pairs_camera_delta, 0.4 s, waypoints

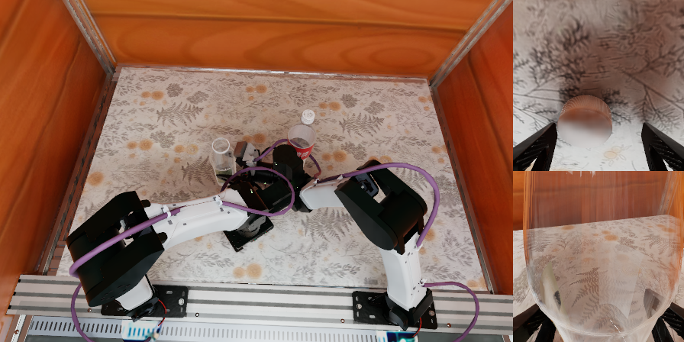R -86 -15 778, -95 -18 23, 27 -87 42, 68. L -21 168 760, -1 43 90, 83 -50 25, 65. Camera 779, 2 -43 -90

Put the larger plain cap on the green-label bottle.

R: position x=+1 y=+2 z=+3 rotation rx=-0.5 ry=+0.7 rz=-0.2 grip=-11 | L: position x=-8 y=+6 z=+3 rotation rx=-0.3 ry=-1.0 rz=+0.3 grip=+1
